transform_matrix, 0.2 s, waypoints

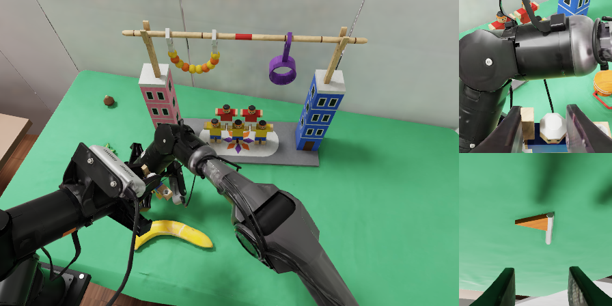R 240 234 59, -28 58 -76, -89 -46 -3, 33. L 193 110 281, 74 -43 -53, -49 -87 2, 26. Camera 10 -66 724, 49 11 -86, 21 -98 0
right matrix: 0.367 -0.887 -0.280 0.240 -0.671 -0.461 0.581 0.234 -0.644 -0.026 -0.764 0.059; gripper: 0.033
left matrix: 0.469 -0.489 0.736 0.193 -0.240 -0.872 -0.426 0.110 0.850 0.023 -0.526 0.281; gripper: 0.026

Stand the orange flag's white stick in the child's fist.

right matrix: 0.363 -0.885 -0.292 0.238 -0.675 -0.466 0.571 0.233 -0.642 -0.010 -0.767 0.054; gripper: 0.032
left matrix: 0.473 -0.495 0.729 0.193 -0.241 -0.868 -0.434 0.111 0.848 0.030 -0.530 0.282; gripper: 0.000
